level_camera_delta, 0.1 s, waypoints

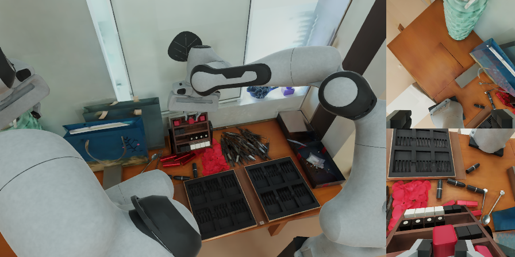R -8 752 695, -13 94 -32, -97 -18 -14, 19. L -414 458 395, 0 100 0, 48 0 88, 78. Camera 965, 0 76 65, 100 0 0

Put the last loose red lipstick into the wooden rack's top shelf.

R494516519500498499495 L500499500500500500500
